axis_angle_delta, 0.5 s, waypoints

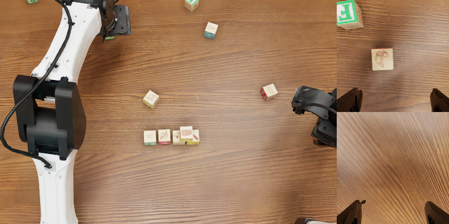R 243 -316 133, -1 0 -100, 87 -49 -1, 62. L 548 162 89, 39 0 -92, 7 -100 3, 61. Camera 28 30 890, 33 -1 -94, -3 -100 0

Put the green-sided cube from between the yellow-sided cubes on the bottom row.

right position: -0.1 0.1 0.0; rotation: -0.64 -0.25 0.73 0.1; gripper: 6.2
left position: 1.4 1.4 -2.4; rotation: 0.67 0.01 0.74 3.0; gripper: 6.2
